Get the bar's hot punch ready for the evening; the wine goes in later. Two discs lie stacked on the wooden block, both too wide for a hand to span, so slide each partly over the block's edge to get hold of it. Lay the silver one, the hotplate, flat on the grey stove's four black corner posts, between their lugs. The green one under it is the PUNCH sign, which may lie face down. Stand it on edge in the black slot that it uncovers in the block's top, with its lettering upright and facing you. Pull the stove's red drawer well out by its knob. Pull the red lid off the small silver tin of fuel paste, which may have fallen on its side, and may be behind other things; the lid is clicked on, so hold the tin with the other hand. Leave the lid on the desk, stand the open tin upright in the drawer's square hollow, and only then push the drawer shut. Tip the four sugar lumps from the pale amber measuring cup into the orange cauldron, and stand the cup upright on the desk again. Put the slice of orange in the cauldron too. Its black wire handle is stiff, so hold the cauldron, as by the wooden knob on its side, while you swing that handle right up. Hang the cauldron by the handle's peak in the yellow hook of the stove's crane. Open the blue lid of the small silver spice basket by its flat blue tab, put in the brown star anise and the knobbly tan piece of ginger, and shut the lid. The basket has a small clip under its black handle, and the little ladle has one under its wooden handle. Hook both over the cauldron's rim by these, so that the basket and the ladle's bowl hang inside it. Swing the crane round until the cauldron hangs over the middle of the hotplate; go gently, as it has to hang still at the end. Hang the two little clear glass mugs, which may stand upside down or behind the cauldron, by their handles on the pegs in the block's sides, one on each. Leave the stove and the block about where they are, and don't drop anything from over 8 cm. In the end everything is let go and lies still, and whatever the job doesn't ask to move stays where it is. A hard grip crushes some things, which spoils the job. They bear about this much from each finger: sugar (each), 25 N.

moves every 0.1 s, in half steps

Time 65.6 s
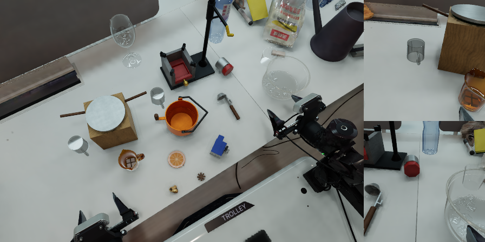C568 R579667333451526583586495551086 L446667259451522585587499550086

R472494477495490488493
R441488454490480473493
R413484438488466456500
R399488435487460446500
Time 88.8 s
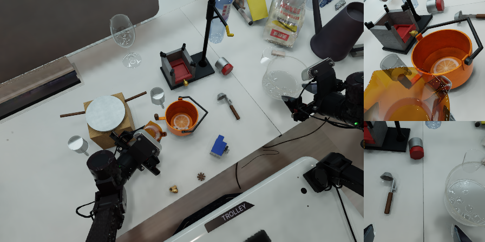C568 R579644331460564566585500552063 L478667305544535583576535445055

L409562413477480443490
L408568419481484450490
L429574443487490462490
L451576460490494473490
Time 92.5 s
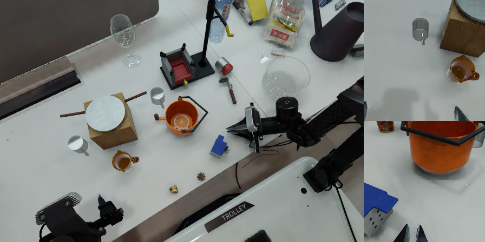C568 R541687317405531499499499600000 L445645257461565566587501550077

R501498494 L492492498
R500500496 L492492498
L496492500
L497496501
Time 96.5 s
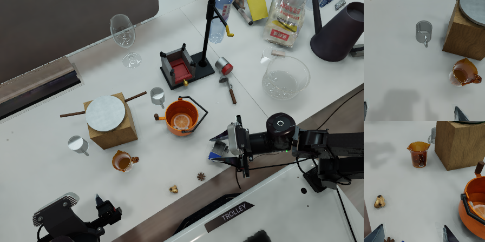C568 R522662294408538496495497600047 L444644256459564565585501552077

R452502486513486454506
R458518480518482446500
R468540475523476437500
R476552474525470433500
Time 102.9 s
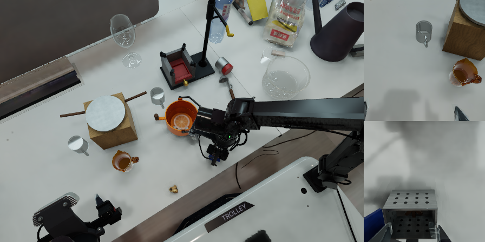C568 R534684302499600500544500590034 L444644256459564565585501552077

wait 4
R501468498
R501434498
R478404478500490500517
R459396455499482497517
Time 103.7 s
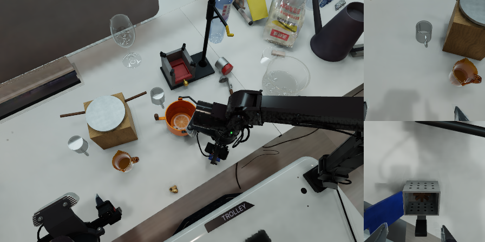C568 R529670300497600501540501592045 L444644256459564565585501552077

R432440426499470495509
R416484410500464493500
R407530405500462493500
R406548411500462496500
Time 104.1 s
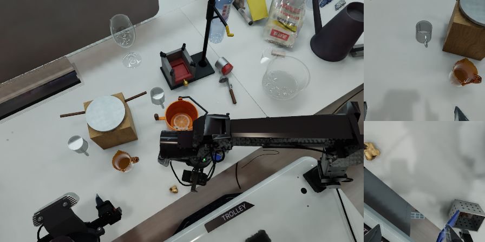C568 R511668282498600499518501598050 L444644256459564565585501552077

R417562427501466498500
R427566435501470498500
R445556455502478501500
R464546470502484501500
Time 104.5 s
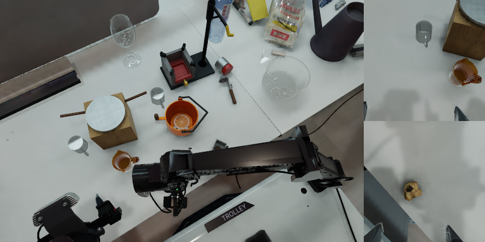C568 R499680270500600499501501600050 L444644256459564565585501552077

R481522489502492501500
R490508501
R495502504
R496502502
R498502503
R498502503
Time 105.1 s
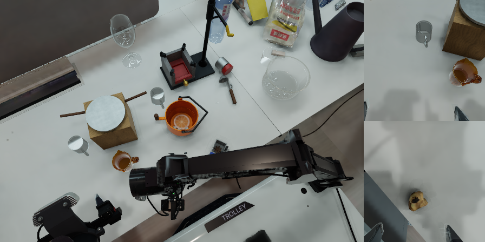C568 R497681269499600500499500600050 L444644256459564565585501552077

R498502503
hold
hold
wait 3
R499528502
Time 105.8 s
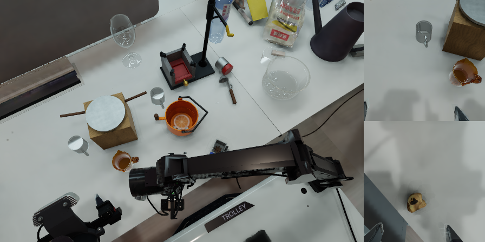C568 R497682270499600500498500600050 L444644256459564565585501552077

R496556502
R496562502
R495552501
R494526499
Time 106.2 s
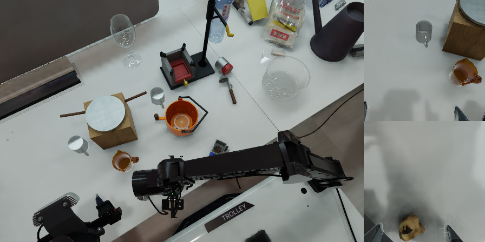C568 R497692270500600500498500600050 L444644256459564565585501552077

R496510500
R500502500500500500462
R501500498500500500462
R501500498500500500477
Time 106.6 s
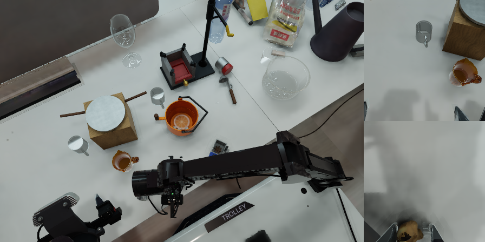C568 R497693270499600500498500600023 L444644256459564565585501552077

R500502500500500500490
R500502500498500499490
R501500498498500499490
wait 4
R504466505
R507432508
R519398534500506500490
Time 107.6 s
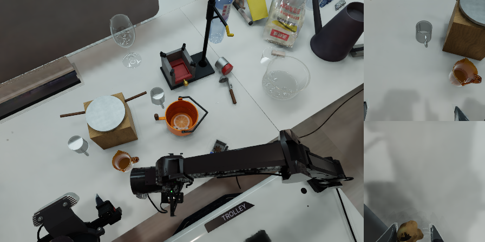C568 R497686272501600500499500600023 L444644256459564565585501552077

R536378558501512503490
R559392582501520503490
R572414595502524501490
R589460598501530498490
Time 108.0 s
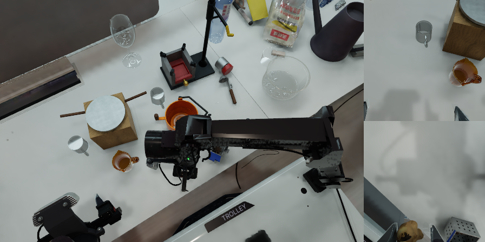C568 R506668285499600499510501599023 L444644256459564565585501552077

R599492596500534500490
R600524583501540503490
R597542568501542505490
R569556533501532505490
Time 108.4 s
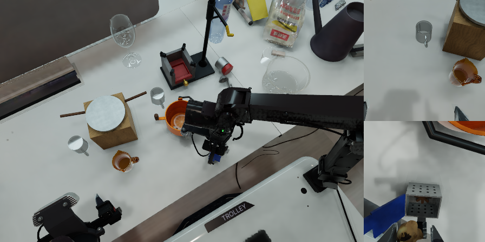C568 R530673302502600499536500593023 L444644256459564565585501552077

R538562506501524505490
R509554496501512505490
R496544500501506505490
R492522502501504505490
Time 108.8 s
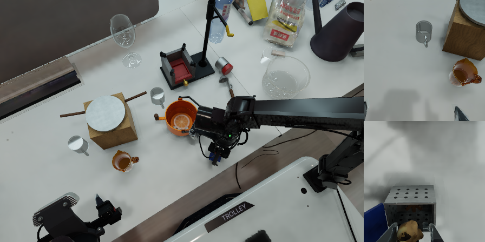C568 R534683302500600500543500590023 L444644256459564565585501552077

R495510501
R497500501501502503514
R498500499501500503508
hold
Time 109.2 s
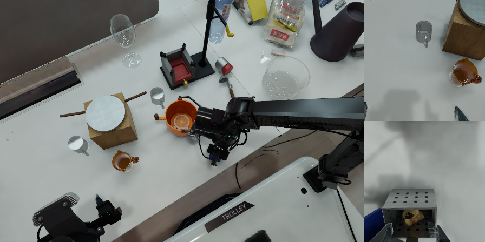C568 R534684302500600500543500590031 L444644256459564565585501552077

hold
hold
hold
hold
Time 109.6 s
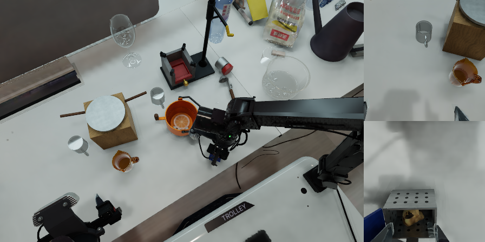C568 R534684302499600500543500590031 L444644256459564565585501552077

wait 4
R500468500
R502438501
R488408477500502500470
R479398453499504497470
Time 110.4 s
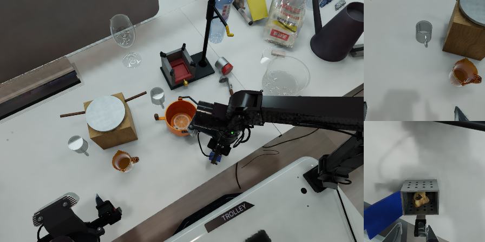C568 R531670299497600500544501590008 L444644256459564565585501552077

R468438428498506496485
R462484418497510494500
R472524437500508493500
R480536463499508497500
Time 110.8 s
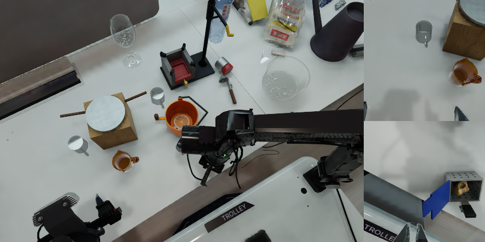C568 R524667286499600499546501589000 L444644256459564565585501552077

R490526490501506498500
R496512500
R497504501
R498504503
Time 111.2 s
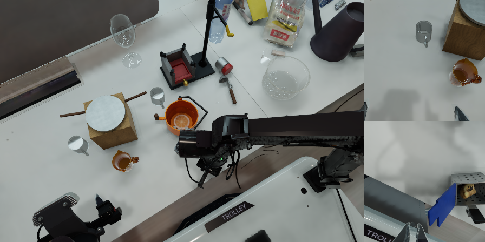C568 R523669285499600499548501588000 L444644256459564565585501552077

R499504502
hold
hold
hold
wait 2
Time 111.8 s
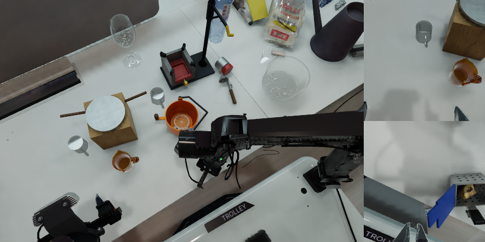C568 R523670285500600500548500588000 L444644256459564565585501552077

hold
R498526499
R499552497
R505544507
R506520517
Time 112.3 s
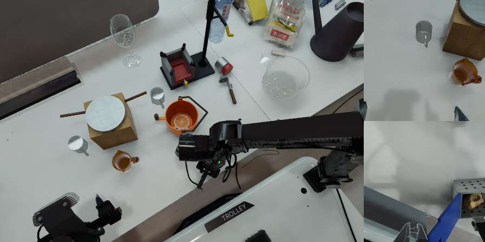C568 R524677285500600500548500587000 L444644256459564565585501552077

R512490532
R520472542
R527470546
R528476548
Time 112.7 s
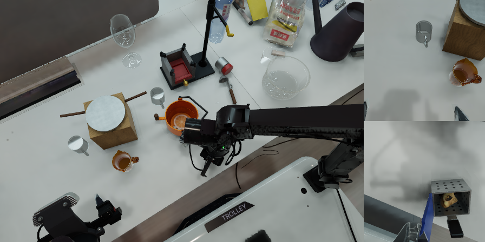C568 R527673294499600500550500587000 L444644256459564565585501552077

R528490548
R529500549
R529514547
R523522544
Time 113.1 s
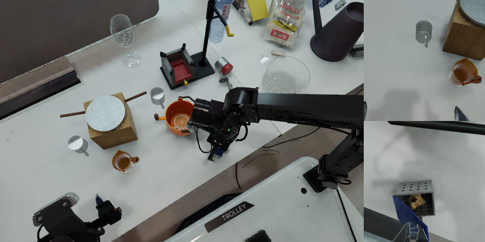C568 R532674304500600500550500587000 L444644256459564565585501552077

R518528533
R514528529
R509528521
R507528516
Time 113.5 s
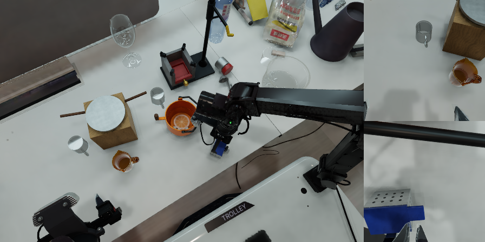C568 R535680310500600501549499587000 L444644256459564565585501552077

R503518506
R502508501
hold
R502502497
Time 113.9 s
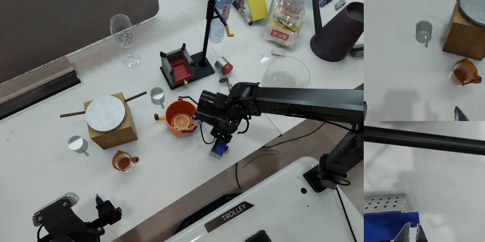C568 R535681311499600501549500587000 L444644256459564565585501552077

R503502495
R502502497
hold
hold
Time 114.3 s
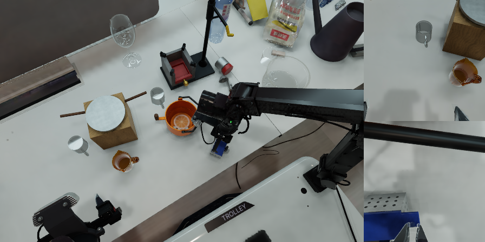C568 R535682310500600500548500588000 L444644256459564565585501552077

hold
R501468498502500501500
R500436496
R511430469507494511530
R526446443513490521530
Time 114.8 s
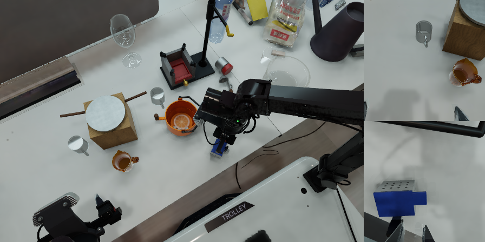C568 R537672306494600502545501589018 L444644256459564565585501552077

R529478443513490521520
R516502461511494520500
R504508486506500513500
R496500500505502507500
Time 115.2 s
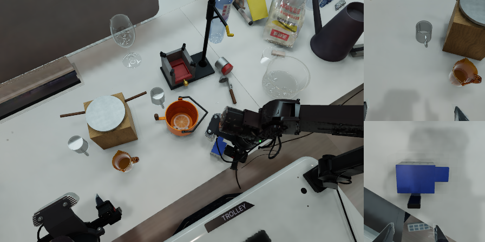C568 R540672299485599506540501591030 L444644256459564565585501552077

R493496505504502505500
R498498503
R498498503
R498496503
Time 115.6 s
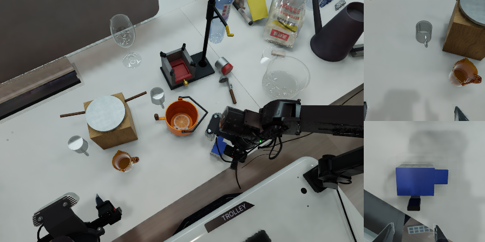C568 R540672299484598507541500591030 L444644256459564565585501552077

R498496503
hold
hold
hold
R494526503500502500500
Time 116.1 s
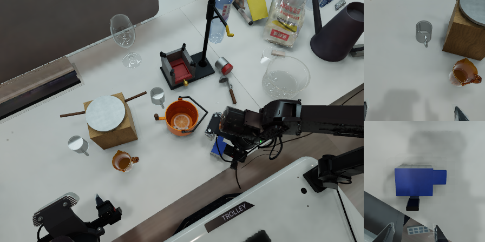C568 R540672299483598508541500591030 L444644256459564565585501552077

R488554505
R491564504
R491552504
R493528505
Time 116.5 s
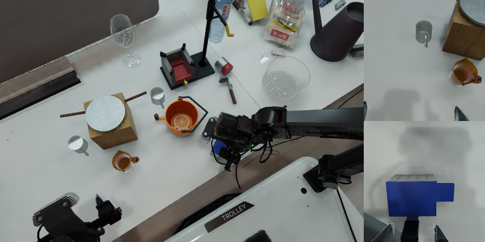C568 R538681300484598508542500591030 L444644256459564565585501552077

R496512502
R500504500498500499476
R503504499498500499476
R503504499498500499489
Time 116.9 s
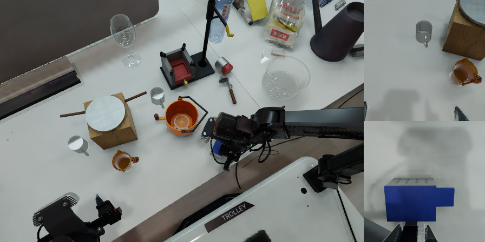C568 R538682300483598508542500591014 L444644256459564565585501552077

R503504499498500499493
R503504499498500499493
R502504497498500499493
R502504497
R503504499
R503504499
R501504498
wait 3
R505468499
R507432500501498498490
R517386507500488500490
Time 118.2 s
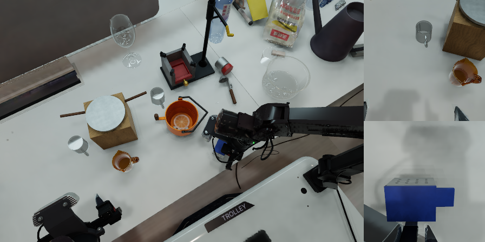C568 R539675300484599506541501591014 L444644256459564565585501552077

R524360518501478503490
R502370545502464501490
R473386567503452499490
R434436582504448498490
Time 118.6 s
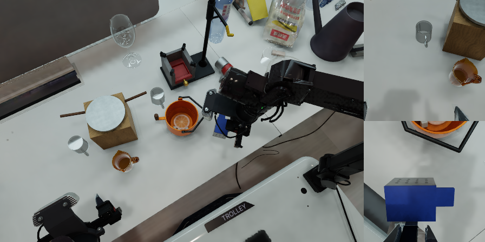C568 R535652312482598504522500598014 L444644256459564565585501552077

R415472587502448497490
R404520574501454498490
R406544563501462503490
R429556540501474503490
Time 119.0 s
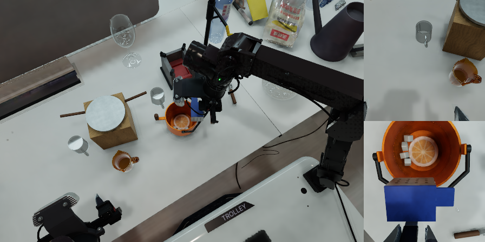C568 R519657325484599500499500600014 L444644256459564565585501552077

R449556524501484505490
R472544509501492505490
R484538504501496505490
R491536504
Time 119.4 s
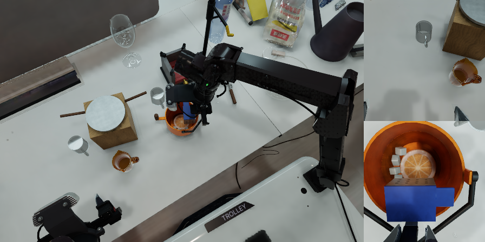C568 R514670328484599498492501600014 L444644256459564565585501552077

R494504503
R494484503503500506490
R494482503
R495484504
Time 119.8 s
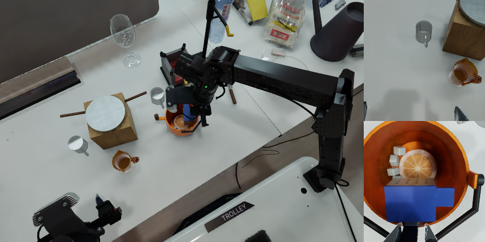C568 R514671328484599498492501600014 L444644256459564565585501552077

R495482501
R496484502
R497490501
R498496499
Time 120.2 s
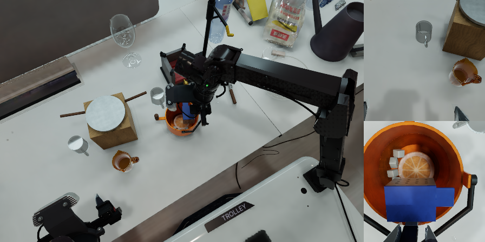C568 R513669328482598499492500600014 L444644256459564565585501552077

hold
hold
R507500500503498502490
R513502501506496506490
R511504502504496505490
